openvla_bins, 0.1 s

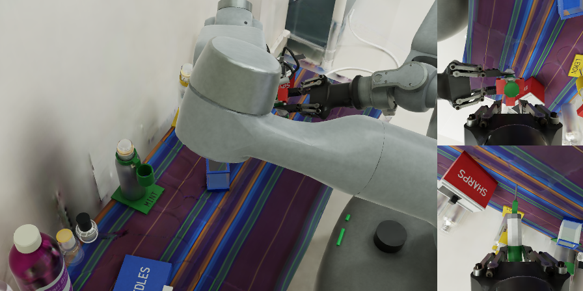R 131 -96 1250, -84 5 53, -13 95 -29, 25. L 118 -136 1214, 33 14 93, -94 -2 33, 29. Camera 1068, 0 -62 -78

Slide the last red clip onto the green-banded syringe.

128 128 128 128 128 128 0 131 125 118 128 128 128 79
